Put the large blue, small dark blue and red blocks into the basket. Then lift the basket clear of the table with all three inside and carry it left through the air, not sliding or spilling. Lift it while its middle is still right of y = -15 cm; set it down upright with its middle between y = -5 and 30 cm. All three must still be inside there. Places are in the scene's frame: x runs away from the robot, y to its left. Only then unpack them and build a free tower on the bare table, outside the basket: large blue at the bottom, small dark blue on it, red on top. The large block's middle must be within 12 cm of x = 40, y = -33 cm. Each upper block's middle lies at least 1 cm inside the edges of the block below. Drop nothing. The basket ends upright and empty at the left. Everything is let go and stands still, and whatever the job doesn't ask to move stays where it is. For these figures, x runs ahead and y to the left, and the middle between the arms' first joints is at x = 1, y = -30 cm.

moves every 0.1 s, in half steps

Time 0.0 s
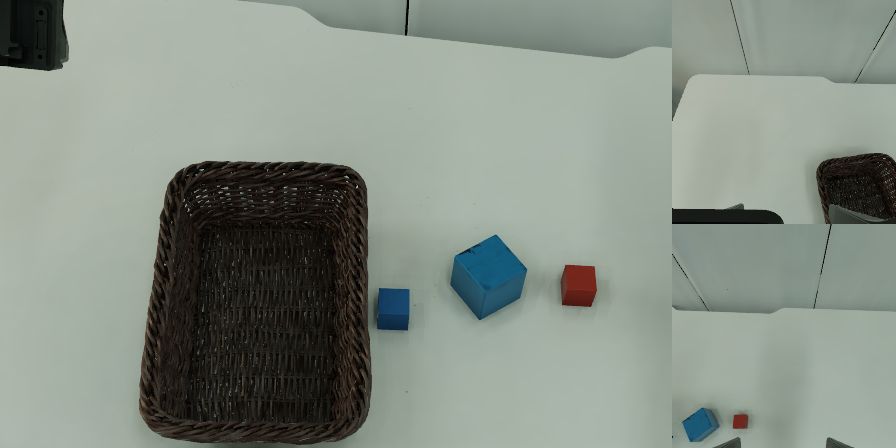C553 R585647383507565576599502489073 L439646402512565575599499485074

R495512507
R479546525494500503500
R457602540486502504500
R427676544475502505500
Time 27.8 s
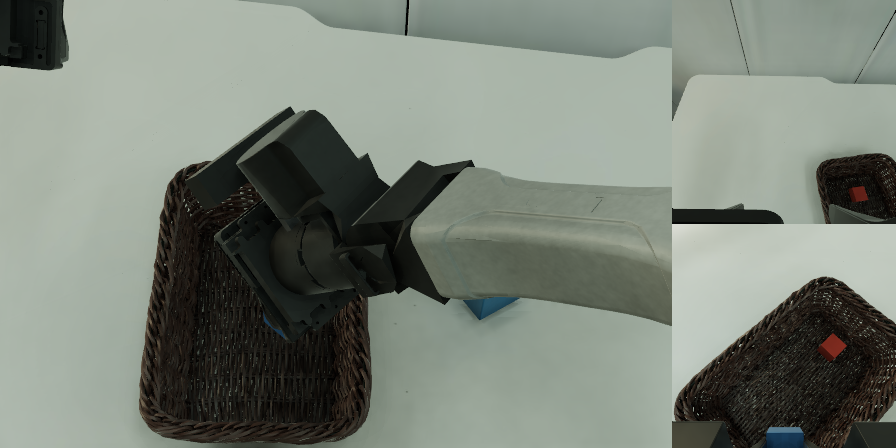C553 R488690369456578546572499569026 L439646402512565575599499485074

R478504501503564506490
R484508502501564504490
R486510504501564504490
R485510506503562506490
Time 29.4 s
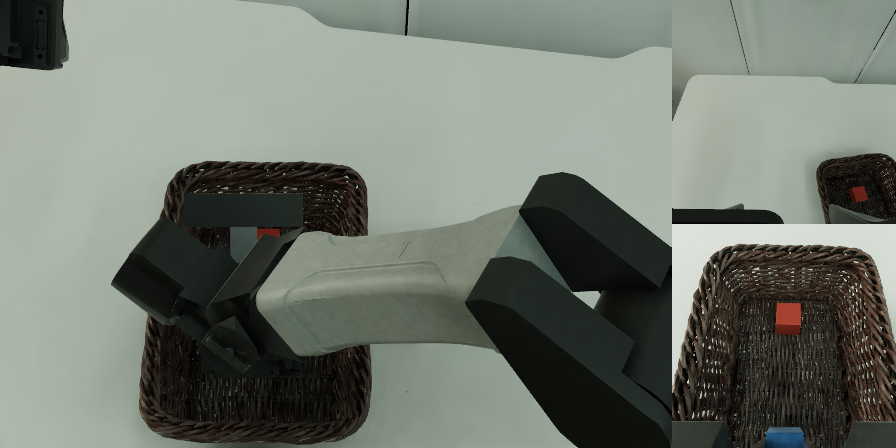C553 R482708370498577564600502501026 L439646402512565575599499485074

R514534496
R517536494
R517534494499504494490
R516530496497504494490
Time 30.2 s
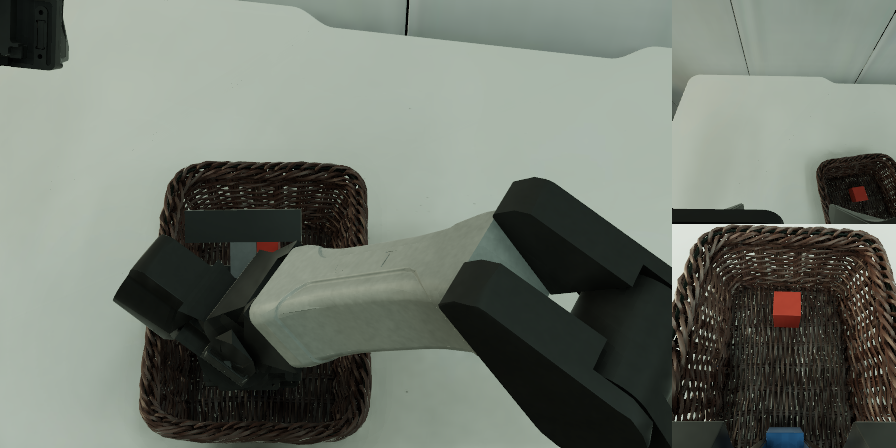C553 R482713370500577564600499501026 L439646402512565575599499485074

hold
hold
hold
hold
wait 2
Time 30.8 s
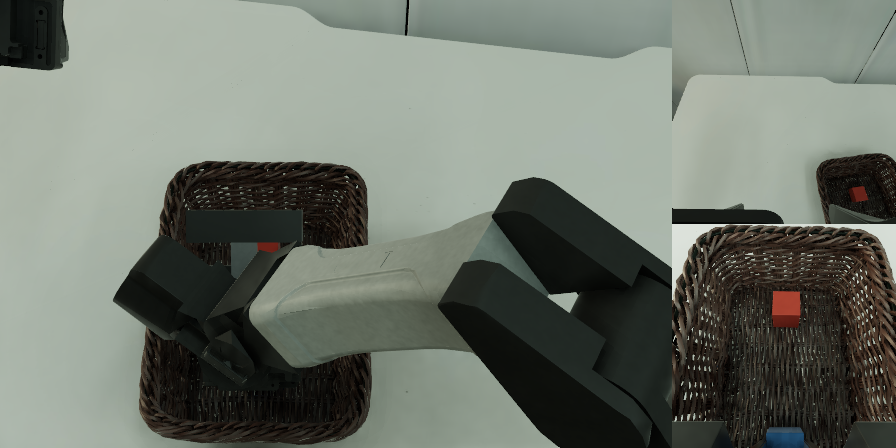C553 R482714370500577564600500500026 L439646402512565575599499485074

hold
hold
R502500502502500500540
R502500502500500500540
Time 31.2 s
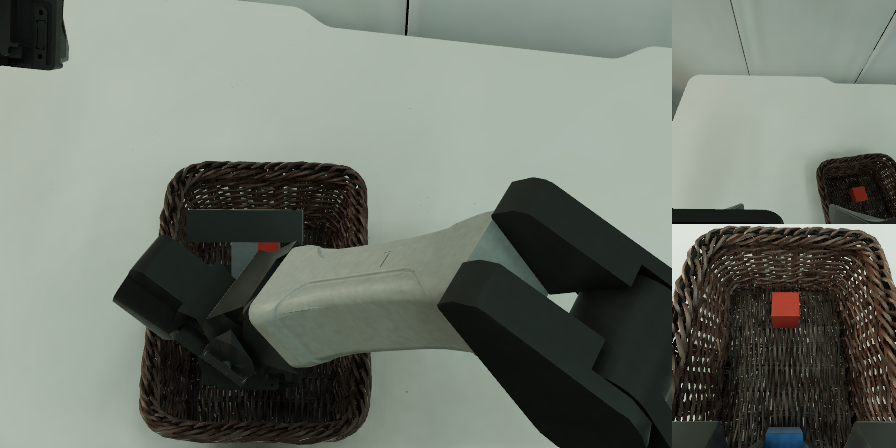C553 R482713370500577564600500500039 L439646402512565575599499485074

R491478507505500505540
R478456513508500511524
R476428515508500513500
R474402516508498515500
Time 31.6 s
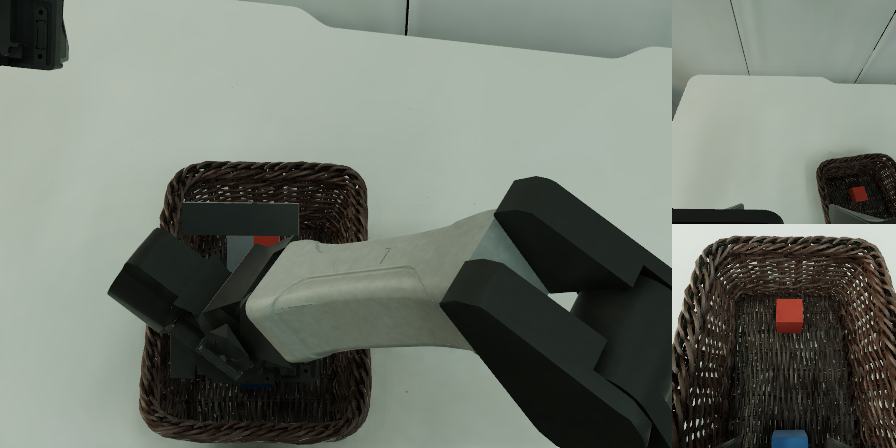C553 R481711371500576565600501499073 L439646402512565575599499485074

R495388509506500511500
R511376505505500509500
R533386506503496506500
R551406507498492502500
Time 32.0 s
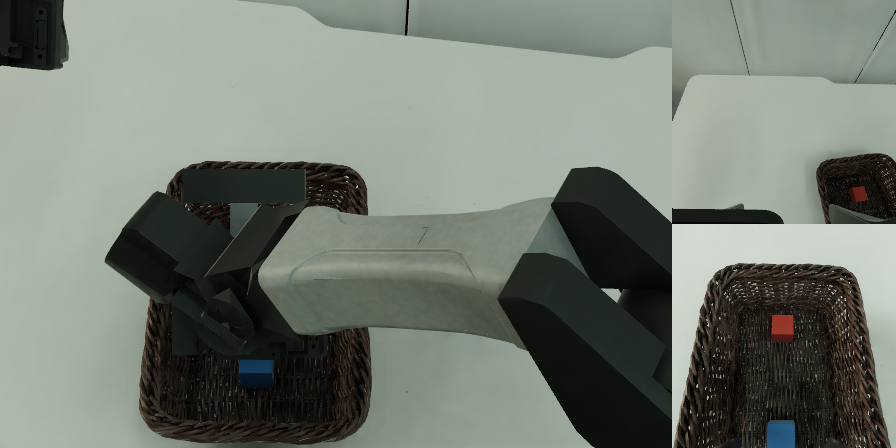C553 R483699371500576565600500500073 L439646402512565575599499485074

R574436512494488499500
R595466513489484493500
R599488515487478492500
R591496516487472494500
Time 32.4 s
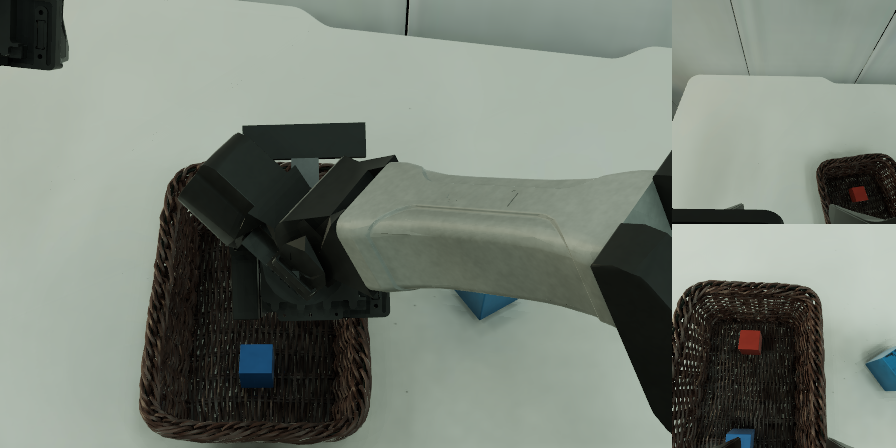C553 R497695375500579561600498503073 L439646402512565575599499485074

R584492521490468497500
R580488523490464499500
R578486526492460499500
R578488526492456501500
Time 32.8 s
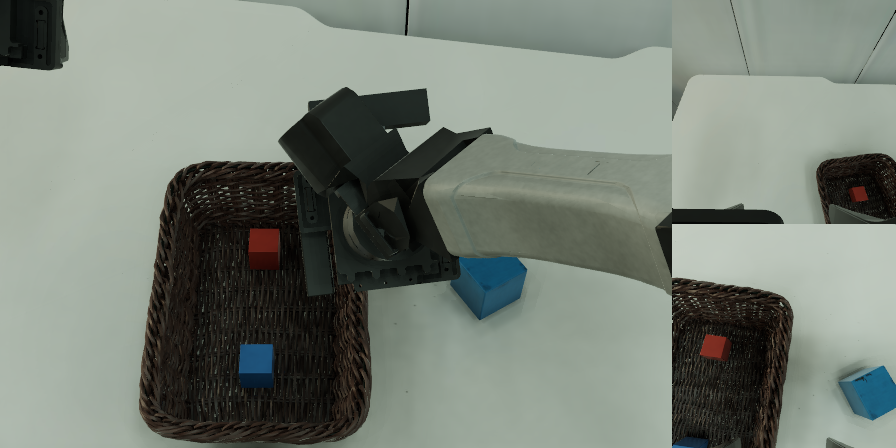C553 R510695382494582557599497515073 L439646402512565575599499485074

R578490524492454501500
R578492522492454499500
R575492518492454499500
R571492517494454501500
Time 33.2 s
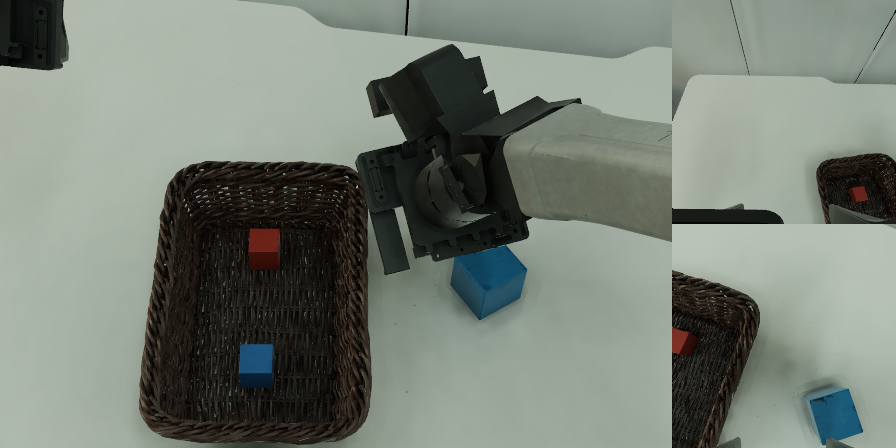C553 R524697389487585551595497529073 L439646402512565575599499485074

R545490506496462503500
R541494503499466504500
R538498501499468504500
R542502498498472502500
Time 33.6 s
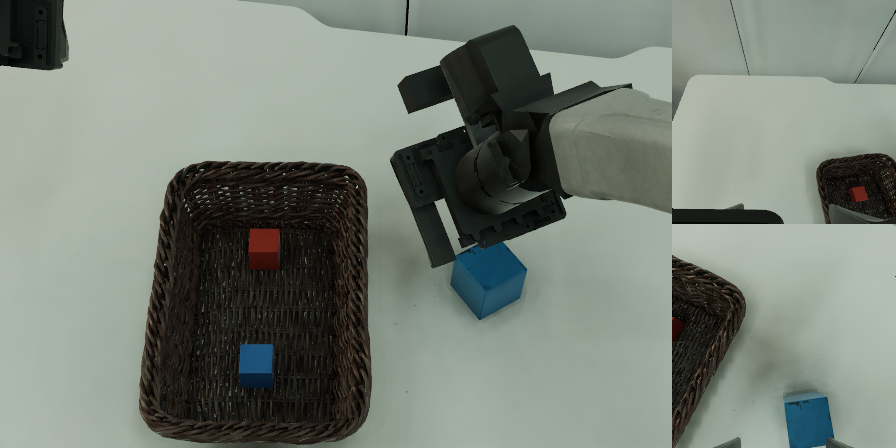C553 R531698391481586546591498541073 L439646402512565575599499485074

R534498497498478502500
R521506493500480502500
R515514492500482502500
R515520492498486502500
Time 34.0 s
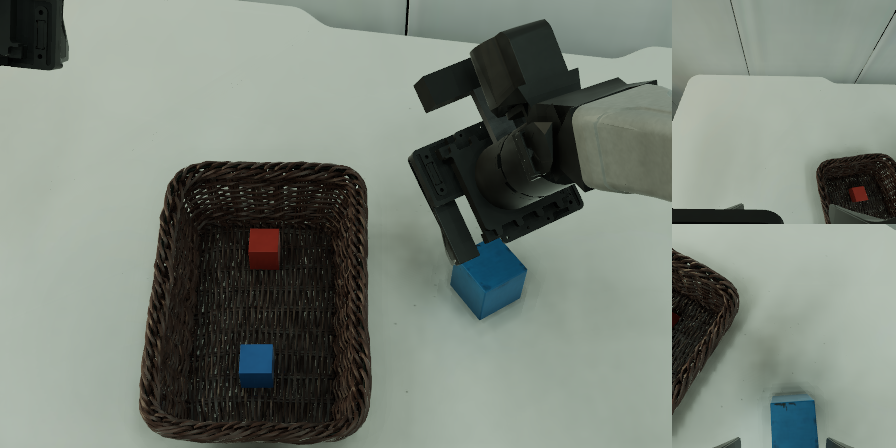C553 R534698393477586546588498547073 L439646402512565575599499485074

R519522491498488502500
R517526490496490503500
R518530485494490501500
R516534486494490499500
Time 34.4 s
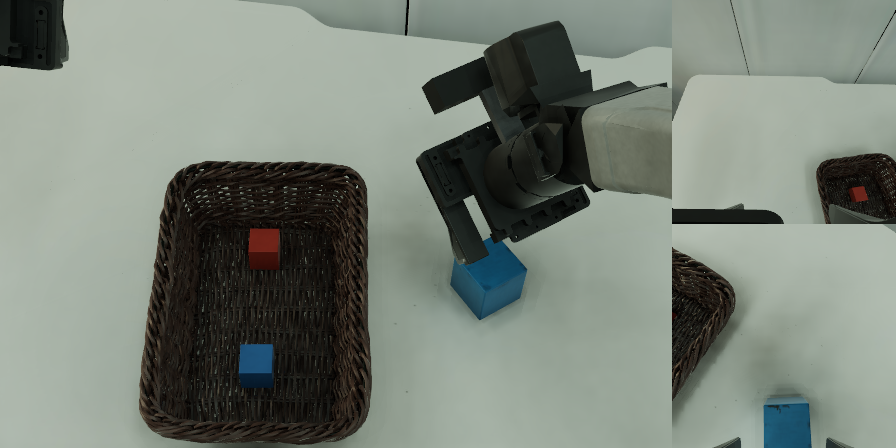C553 R536700394476586546587498550073 L439646402512565575599499485074

R516532486494490499500
R514528486496492501500
R512522484496494501500
R510518483496494501500
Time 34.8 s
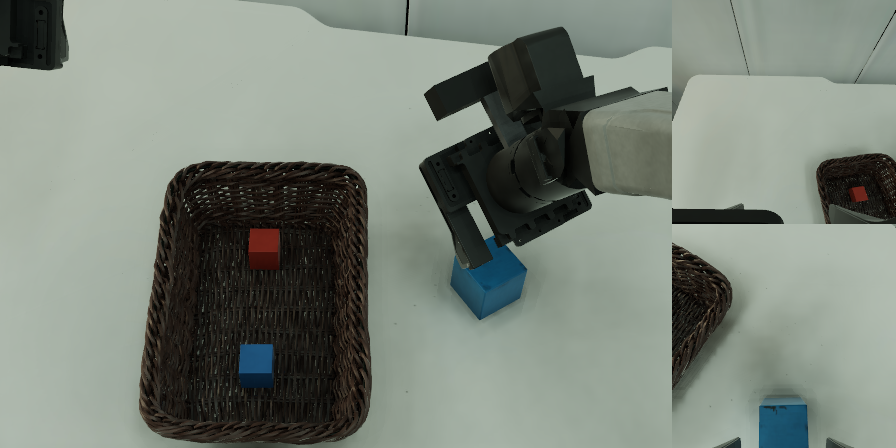C553 R537701395475586545586498551073 L439646402512565575599499485074

R510516483496494501500
R510516483496496501500
R508516485496496501500
R507510489
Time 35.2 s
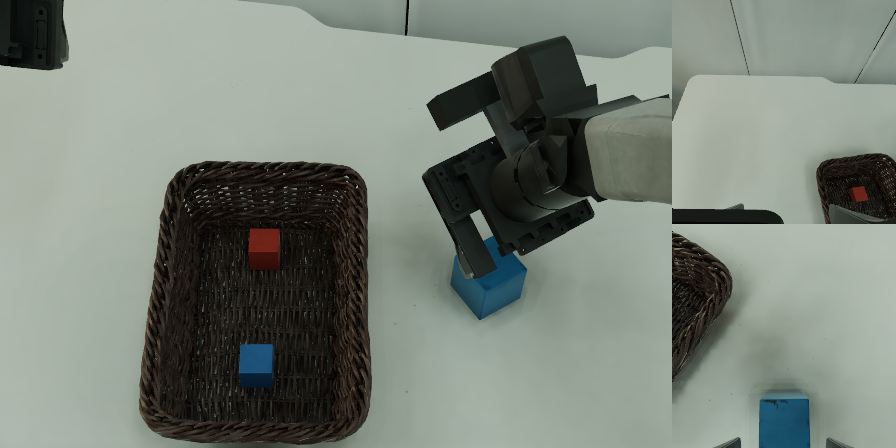C553 R537703393475587543585499552073 L439646402512565575599499485074

R503502495
hold
hold
R500496500
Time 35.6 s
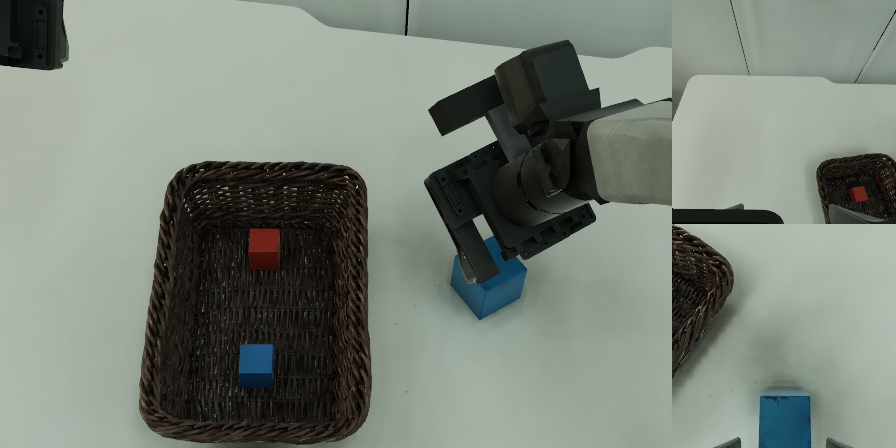C553 R538704392474587542585500553073 L439646402512565575599499485074

R500496502
R500496500
R500494502
R500496502
R500496502
R500496502
R500516502
R498534502
R501534496
R501546492494500497500
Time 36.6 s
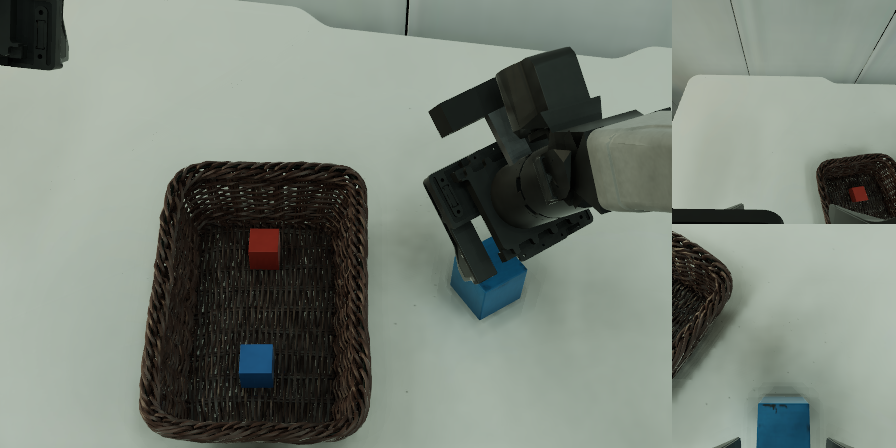C553 R537705394473585546585499553073 L439646402512565575599499485074

R501554494492500497500
R499558494492500497500
R501550490492500497500
R501542490494500497500
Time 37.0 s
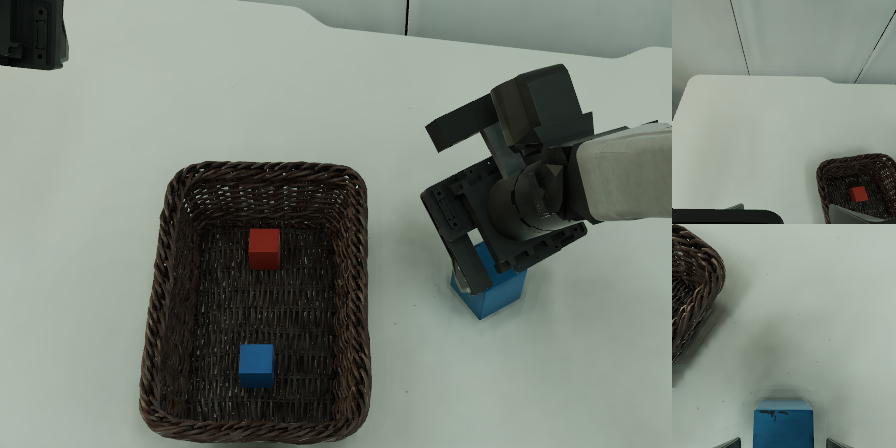C553 R537710394473585545585499553073 L439646402512565575599499485074

R499536494494500499500
R499536494494500499500
R497534496494500497500
R496530499494500497500
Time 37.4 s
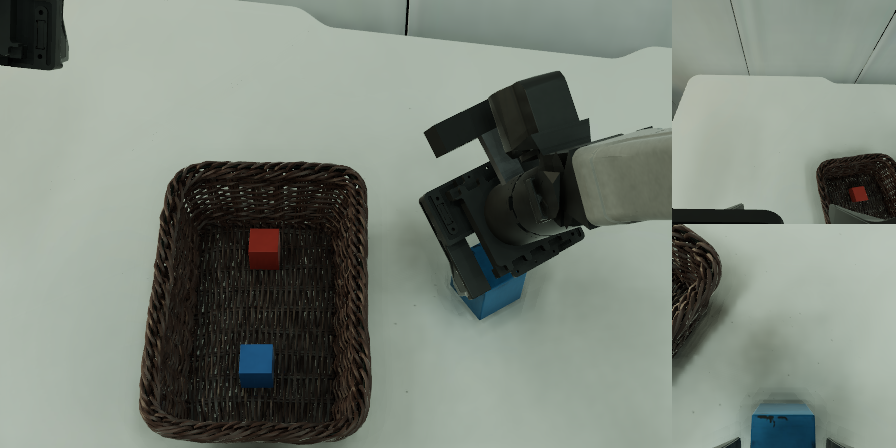C553 R537713394473585545585499553073 L439646402512565575599499485074

R494526503494500499500
R493522509
R492514513
R492508513
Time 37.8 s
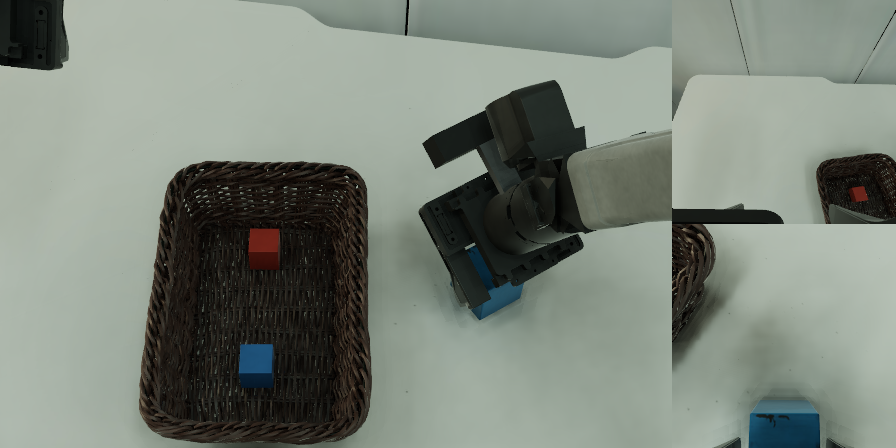C553 R537716393474587542585500553073 L439646402512565575599499485074

R490504515
R490502517
R490502515
R490502515
R493502511
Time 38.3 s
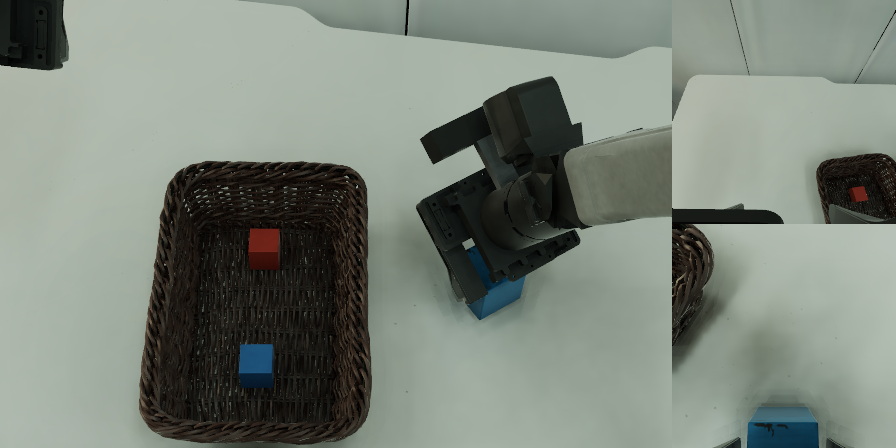C553 R537716395474586543585499553073 L439646402512565575599499485074

R495502505
R496502503
hold
hold
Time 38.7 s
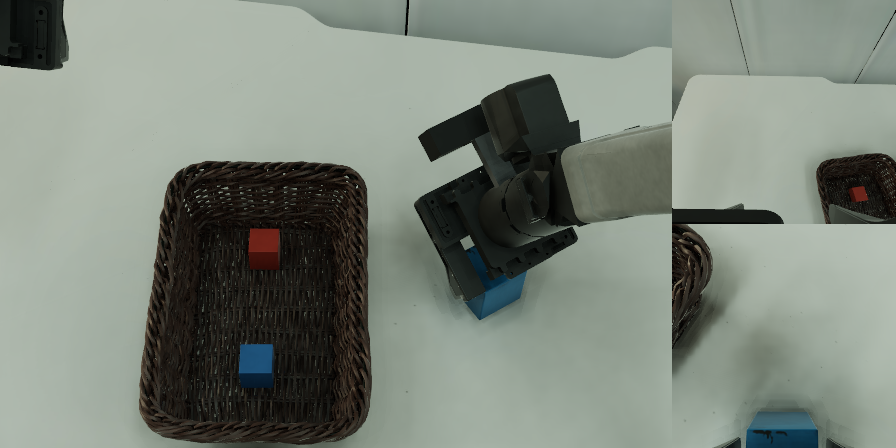C553 R536716396474586543585500553073 L439646402512565575599499485074

hold
hold
R500500498500500500460
R500500498500500500460
R500500498500502498460
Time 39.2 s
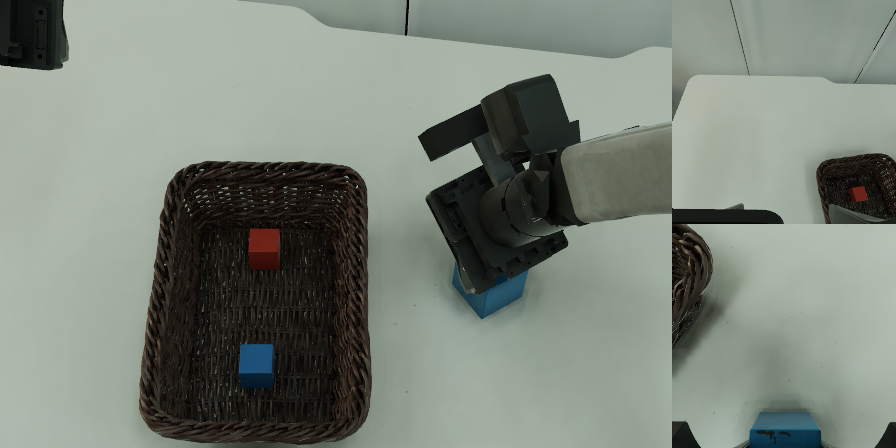C553 R536716396473586543585500553047 L439646402512565575599499485074

R502500498500502498460
R502500500500502498460
R502500500500502498460
R498480512506502501490
R493458525513502504490
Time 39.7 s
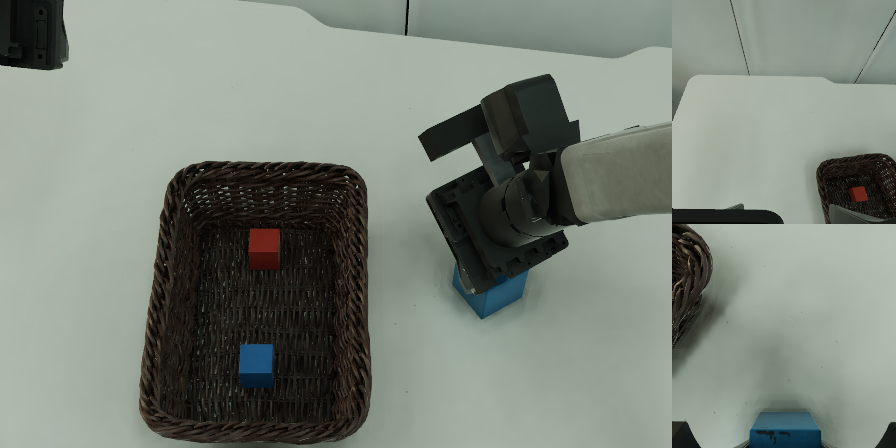C553 R536716396473586543585500553047 L439646402512565575599499485074

R490432530515500506490
R487406536519500506490
R473388526517498506490
R458378518517496506490
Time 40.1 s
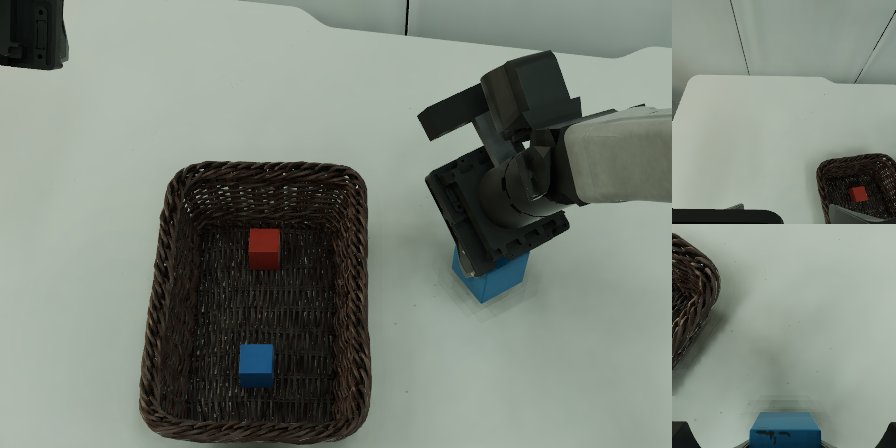C553 R535709397473586543585500553047 L439646402512565575599499485074

R436390505513498506490
R420408491509502505490
R413426486507508505490
R415434485507514505490
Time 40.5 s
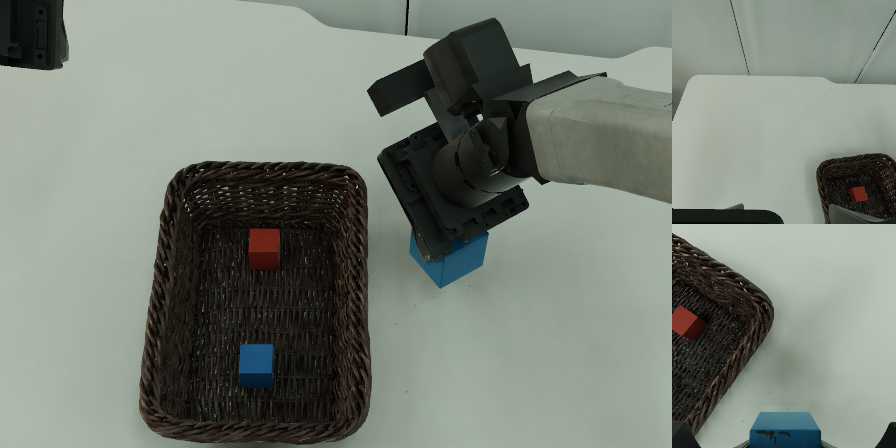C553 R523699394473587541584501554047 L439646402512565575599499485074

R416438493509520505490
R417442497509524505490
R417452495509526505490
R418464493505528505490
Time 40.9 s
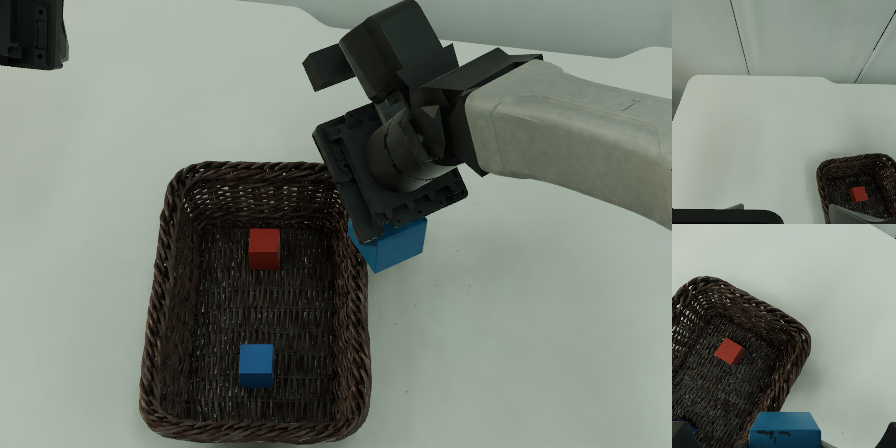C553 R509691392474585546588501547047 L439646402512565575599499485074

R421476484500530502490
R421480484500532502490
R419480485503536504490
R419478483503538504490
